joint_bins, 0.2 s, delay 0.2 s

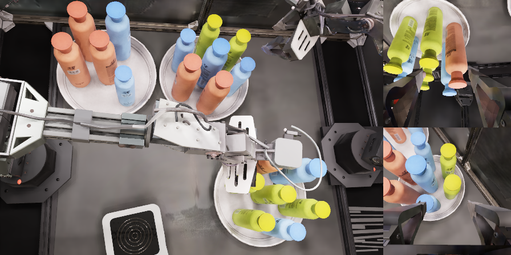R joints -35 -8 10 0 54 0, 254 -122 258, 31 46 -83, 83 -56 0, 65. L joints -6 9 -3 1 49 1, -39 -44 238, -8 -56 -83, 99 -14 0, 64. Camera -109 192 846, 23 -18 -96, -5 -98 17

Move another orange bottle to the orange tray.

128 128 128 128 128 128 253 130 129 129 128 121 128 254
